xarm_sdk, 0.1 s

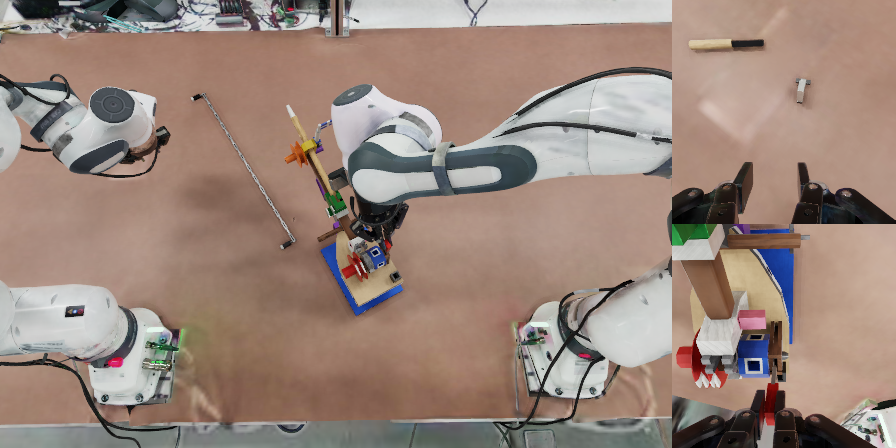R 174 -88 210, -45 -22 -87, 47 -88 -1, 10. L 453 507 128, 26 28 -92, 61 -79 -6, 37. Camera -85 18 1042, 34 0 -94, -1 -100 -1
right.set_servo_cartesian([174.2, -87.9, 210.4, -179.0, 30.0, 28.3])
right.set_gripper_position(98)
left.set_servo_cartesian([452.8, 506.6, 128.3, -176.1, -22.3, 36.5])
left.set_gripper_position(375)

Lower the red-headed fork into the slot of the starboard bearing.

right.set_servo_cartesian([174.6, -87.9, 208.9, -179.1, 30.2, 27.9])
right.set_gripper_position(0)
left.set_servo_cartesian([481.8, 517.4, 106.1, -178.4, -26.2, 33.1])
left.set_gripper_position(368)
